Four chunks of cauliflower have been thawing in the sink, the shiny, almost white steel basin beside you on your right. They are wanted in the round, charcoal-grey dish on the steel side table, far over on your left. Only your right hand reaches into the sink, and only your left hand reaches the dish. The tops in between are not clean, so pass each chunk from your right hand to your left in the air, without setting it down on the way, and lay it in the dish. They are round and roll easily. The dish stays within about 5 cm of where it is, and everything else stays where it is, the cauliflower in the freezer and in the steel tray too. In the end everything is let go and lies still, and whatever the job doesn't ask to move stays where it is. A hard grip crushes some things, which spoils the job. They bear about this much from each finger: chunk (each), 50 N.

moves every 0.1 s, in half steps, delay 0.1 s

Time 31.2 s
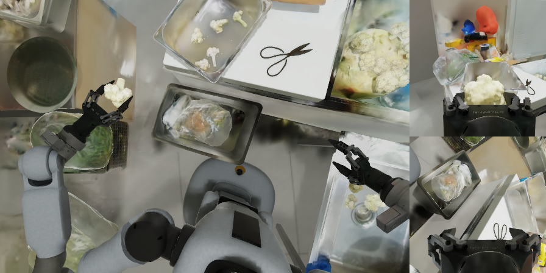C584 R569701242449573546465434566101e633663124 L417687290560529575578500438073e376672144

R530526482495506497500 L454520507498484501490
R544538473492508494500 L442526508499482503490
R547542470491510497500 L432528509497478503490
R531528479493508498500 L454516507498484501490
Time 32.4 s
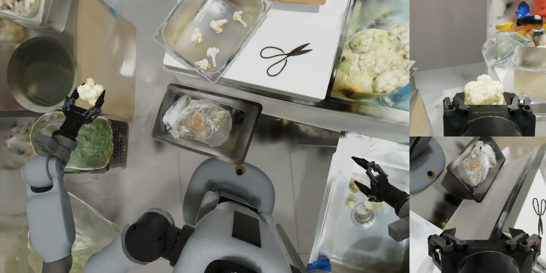C584 R593721228464584541470449580101e624685112 L385703295528536589595501470073e380675139

R532532477493508498500e488490475 L454520507497486499490
R545542469492508494500e486480469 L442526508498480501490
R551550463490510495500 L432530511496478501490
R532534475493508498500 L458518507497486499490
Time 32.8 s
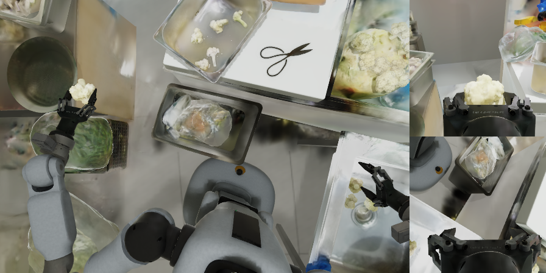C584 R601729223469587539473453584101e621684107 L375708297517538591598501482073e380677140

R532534477493508498500e492482482 L456518508497486499490
R543542469490508495500e493474477 L442524510497480499490e492496509
R550550461488510495500 L432530511497478499490e491496511
R534532474493508498500 L458522505498488501490
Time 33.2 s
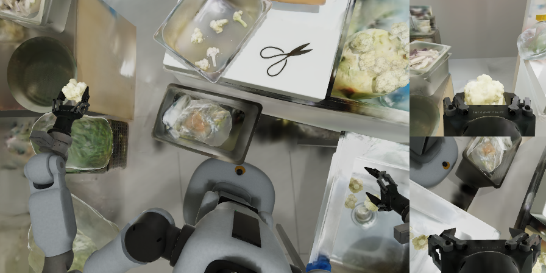C584 R609736217474590536477458588101e618682103 L364713299505540591600500494073e379678141

R534534474493508498500e495478485 L456520506498486501490
R543544469490508495500e495470485 L442524510497480499490
R548550461488510495500 L436530510496478499490
R531532473493508498500 L456518508497486499490
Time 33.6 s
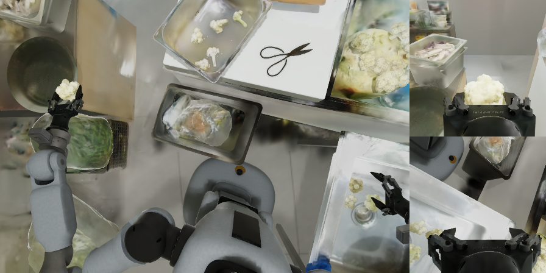C584 R617743212478592532481463591101e617680100 L354719300494543590600501506073e378679144

R531536473493508498500 L456518508499488498490e488496516
R540546468492510496500e499474490 L442526510497482499490e486496521
R547552462490512495500e499470490 L432534509496478499490
R532536469491506497500 L456520506497486499490
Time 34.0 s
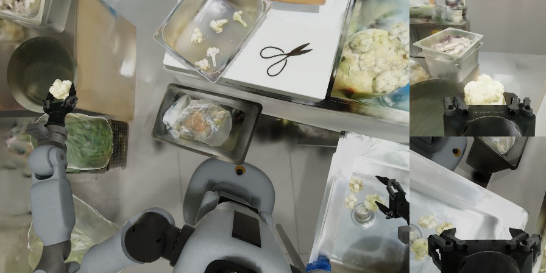C584 R625751207483594530485467593101e616678099 L344724302484545588598501518073e376679148

R529534474493506498500 L456520506497486499490
R540546468491510497500 L440524511497480499490
R546554460488512495500 L435530513497478499490
R531536473493508498500 L456520508497486499490e487496523
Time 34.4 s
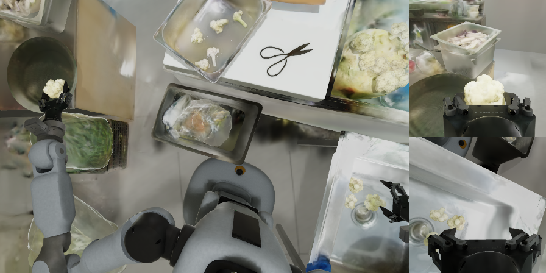C584 R633758202487596526490473596101e616675098 L334729304473547584595501530073e373682152

R527536474493506498500e505482503 L456522506497486497490e485492524
R538546469491508497500e508480506 L440526509497482499490
R546554460488510495500 L432532511497478499490
R531538471492508496500 L454520507499484498490
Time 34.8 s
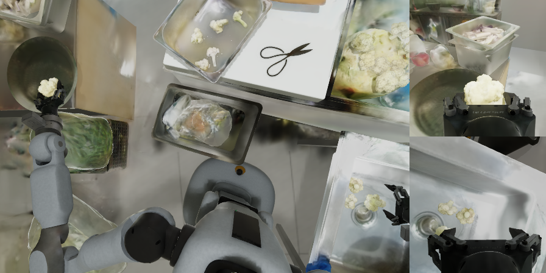C584 R640766198491597522494477597101e617673099 L323735306464549579591501541073e371682158

R528538470493508498500 L456518508499486498490
R536548467491510497500 L440526509497482499490
R544558461488510495500 L433530513497478497490e484504549
R529540472493506498500 L454520507499484498490
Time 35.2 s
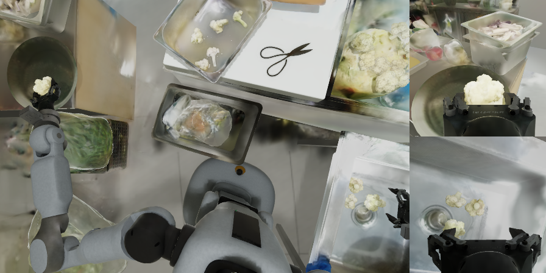C584 R647774193495598518499482598101e619672101 L313740308455551574586500552073e369685165

R528540470491508499500 L454520507497486499490
R536550467491510497500 L440528509497482497490
R540558462489510497500 L431528514497478499490
R526542469491506499500 L451520505497484499490
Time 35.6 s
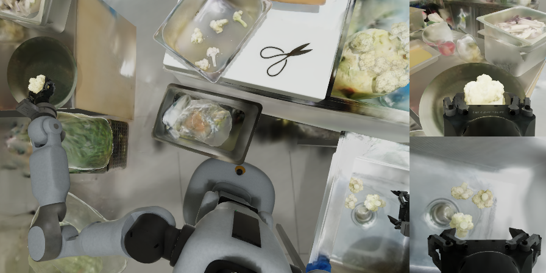C584 R654783188497599514505486599101e622670105 L303745310448553567579501561073e367686174

R525542473491506497500 L453520505499484498490
R531554471491510497500 L442526508499480496490
R533558464489510497500 L438528510497480497490
R525544467489506499500 L449520506499486498490
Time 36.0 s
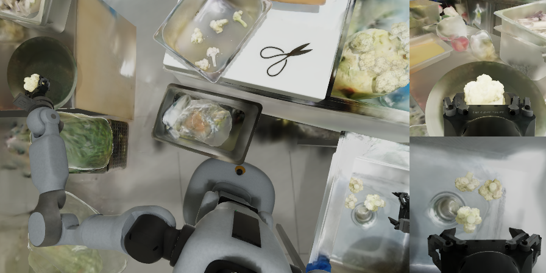C584 R659792184500600509510491599101e627667111 L294750312441555559571500571073e366687183

R515538476490504501500 L459518503499488498490
R513536481492506501500 L463518502499488498490
R512532479491504499500 L468510504500490500490
R508528480493504498500 L473510502499490498490
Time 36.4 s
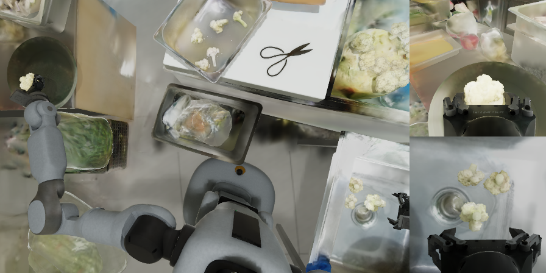C584 R662799182500600505514495599101e632663121 L286754314437556554565500576073e365688191

R506524486494502500500 L477508501499492498490
R505518484 L482504504
R506514486 L485506501500494500490
R504514486496502499500 L487504500
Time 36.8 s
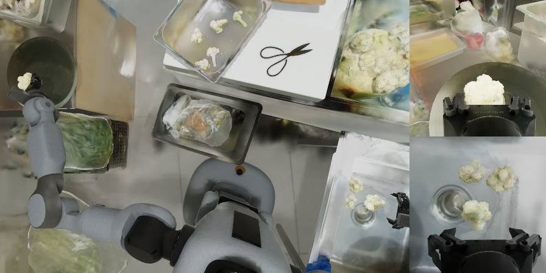C584 R664803181500600503515497599101e635661128 L283756314435557550562501579073e365688195

R503514489 L489500504
R505512488496502501500 L488502502502496499490
R504512486 L488504502
R505508488 L490502503499496498490
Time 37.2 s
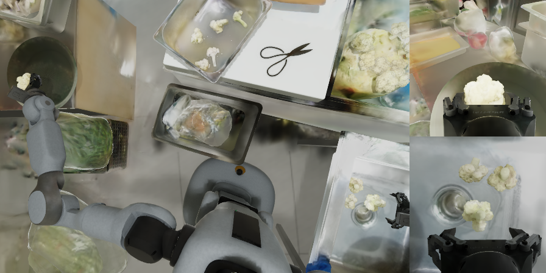C584 R664805180500600501516499599101e636660131 L281757314434557549560501580073e365688197

R501506489 L494500500
R499504492
R499502492
R501502491
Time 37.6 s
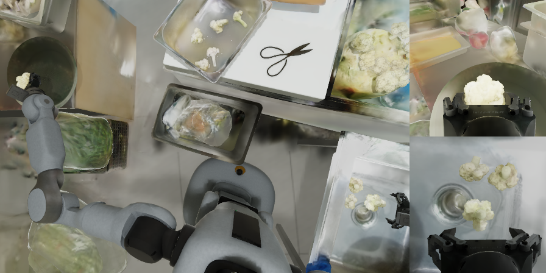C584 R665806180500600501516499599101e636660133 L280757315434557548559501581073e365688199

R501502491
R500502494
R499502496
hold
hold
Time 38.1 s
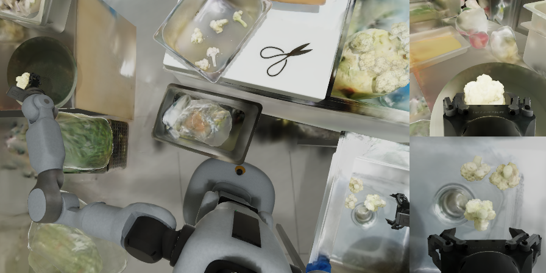C584 R664806179500600500516500599101e636660133 L280757314434558548559501581073e365688199

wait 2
R494516500 L488512508
R487534500 L476524516
R486542494497500499500 L468530517
R487542494 L464532514
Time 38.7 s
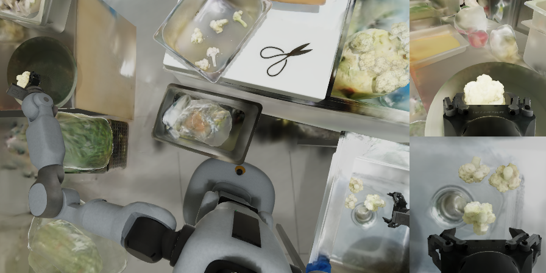C584 R663811180500600501517499599101e638660138 L278760317434558548559500581073e366688203

R490542495 L469536508
R494544496 L472538505
R499542498e505516568 L480540504
R502536499e502514565 L485538501
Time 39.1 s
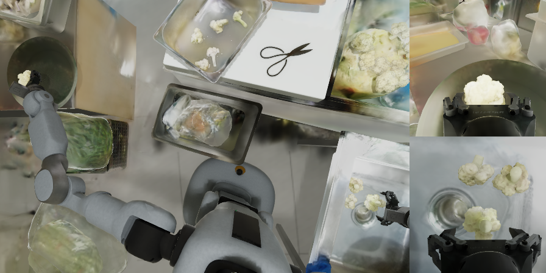C584 R661819179500600500518500598101e639662149 L273767320434558548559500581073e369691212

R504526494 L491530497
R502522493 L494522496
R499522498 L496516499
R499518503e497510543 L499516498
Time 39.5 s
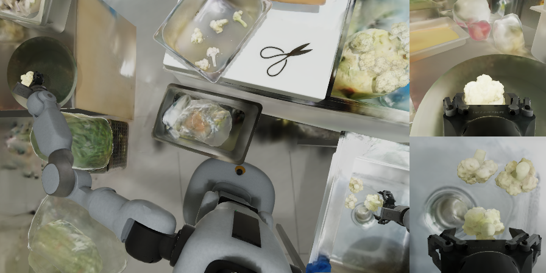C584 R661825179500600499517500599101e639665158 L271773320434558548559500581073e372695216

R501512502e497504543 L497510499
R504508499 L498508501
R503508501 L500508500
R500510500 L499510498
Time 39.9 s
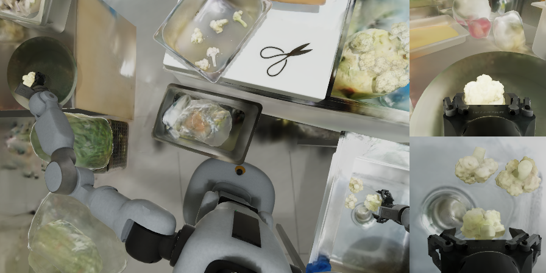C584 R661828179500600500517500599101e639667164 L271775320434558548558500581073e373696218

R499508503e497506528 L500508500
R499508504e496504533 L499510498
R501508502 L501512497
R503504501500500500492 L503512495500500500524
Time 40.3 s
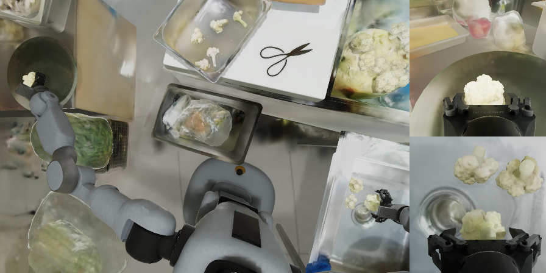C584 R661829179500600500517500599101e638668168 L271776321433557548558500581073e374697219

R500502500500500500492 L503512495498502501524
R501500502500500500484 L503510497498502501518
R499500503500500500484 L499502498500500500505
R499500503500500500484
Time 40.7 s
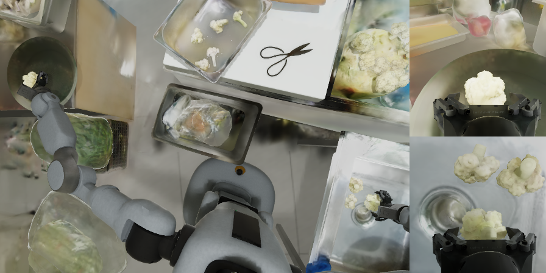C584 R661830179500600499517501599087e638668169 L271777320434557548559500581095e374698219

R499500503500500500484
R498500501500500500484
R498500501500500500492
R498500501501500502492
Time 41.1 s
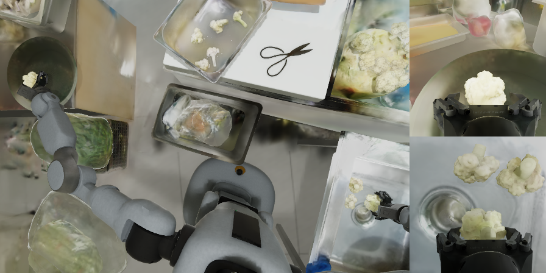C584 R662830179501600499517501599082e638668169 L271777320434557548559500581095e374698219

R498500501501500502492
hold
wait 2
R503492501 L504498499
R503484501 L507494496
